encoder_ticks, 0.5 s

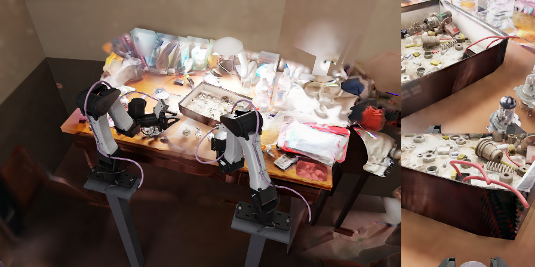R joints 48 122 29 79 33 8, 347 -67 57, 95 24 -21, 24 -97 0, 16. L joints -10 88 15 60 39 8, 314 148 131, 64 -75 -18, -76 -65 1, 31. Camera -674 -285 1038, 69 22 -68, 30 -95 0
2589,3433,2373,2943,2418,2137,16,1931,3049,2215,2729,2487,2143,31

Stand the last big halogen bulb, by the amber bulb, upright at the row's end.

2593,3447,2365,2966,2410,2141,9,1931,3049,2215,2725,2487,2143,32
